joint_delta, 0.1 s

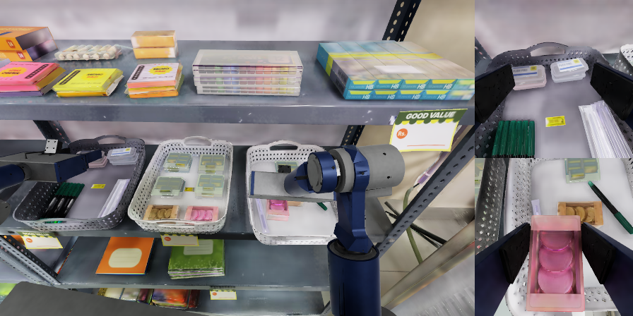R joints -70 127 59 -110 -36 110 10, 492 -32 103, 56 9 -83, 10 -99 -5, 51. L joints -81 -61 80 -146 -15 76 -22, 534 527 129, 88 8 -47, 8 -100 0, 86. Torso joints 488. Base. Head 10 42. Camera 115 11 551, 74 11 -67, 15 -99 0

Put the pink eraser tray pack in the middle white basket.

R509508497528557473453460 B500500500 E500499
